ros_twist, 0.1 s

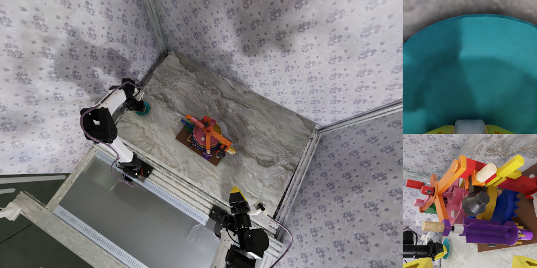R 167 -213 272, 77 53 -35, -6 -49 -87, 43. L 295 480 17, 1 -1 -100, 38 -92 1, 16. Camera 168 -44 942, 20 11 -97, 50 -87 0

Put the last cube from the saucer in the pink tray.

right_twist: {linear: {x: 0.000, y: 0.000, z: 0.000}, angular: {x: 0.00, y: 0.00, z: 0.00}}
right_gripper: {position: 0.044}
left_twist: {linear: {x: 0.000, y: 0.000, z: 0.000}, angular: {x: 0.00, y: 0.00, z: 0.00}}
left_gripper: {position: 0.010}
